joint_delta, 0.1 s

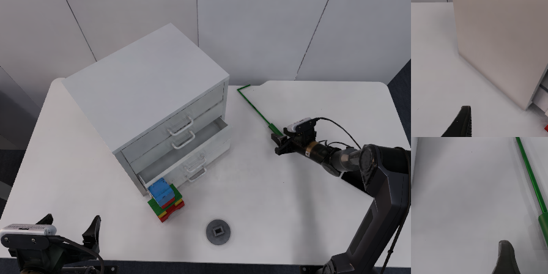R joints -10 123 -50 -55 -46 27, 451 -252 64, 70 49 -52, 49 -86 -16, 49. L joints 1 1 -28 -4 62 3, 113 295 293, 86 -4 -51, -4 -100 1, 99. Camera -11 6 892, 48 0 -88, -1 -100 -1

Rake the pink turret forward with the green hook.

R495516489523485442501
